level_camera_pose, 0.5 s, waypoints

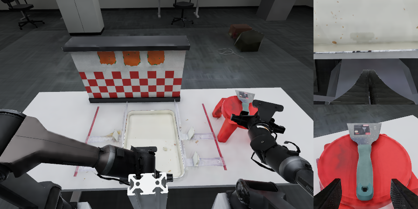R 362 444 391, 32 45 84, 93 0 -36, 56. L -35 559 193, -1 98 19, 100 1 3, 0. Camera 637, 0 70 72, 100 1 0
R590611348532545584593500464056 L491640298499598519600501503000

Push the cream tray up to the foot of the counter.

R591611348532544584593500464054 L493640297499598517600500504000
